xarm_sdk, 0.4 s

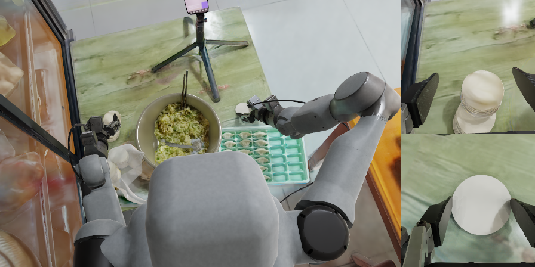R 529 -202 12, 51 36 -78, 57 -82 0, 65. L 500 333 133, 82 4 -57, 5 -100 0, 77. Camera -22 11 1300, 34 -2 -94, -9 -100 -1
right.set_servo_cartesian([529.4, -202.4, 12.0, -179.7, -38.5, 34.7])
right.set_gripper_position(554)
left.set_servo_cartesian([499.8, 333.2, 132.9, 179.8, -55.1, 2.9])
left.set_gripper_position(651)

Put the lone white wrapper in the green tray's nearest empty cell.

right.set_servo_cartesian([516.3, -208.2, 62.1, -180.0, -38.7, 33.4])
right.set_gripper_position(542)
left.set_servo_cartesian([499.9, 333.1, 132.9, 179.8, -55.1, 2.9])
left.set_gripper_position(653)
